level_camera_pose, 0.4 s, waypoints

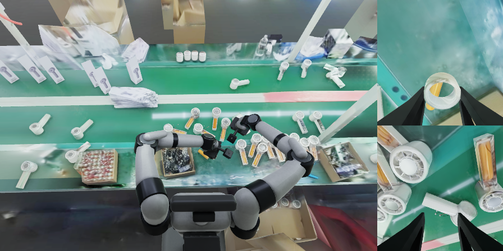R 302 1057 586, 16 97 20, -81 1 59, 39. L 143 1095 448, 12 99 -7, -46 -1 -89, 38. Camera 1196, 0 86 51, 100 -1 0
R576764397516597520419501559039 L536774362512599493454499411038

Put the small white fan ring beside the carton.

R576764397516597520419501559040 L536781362513599493453500412000
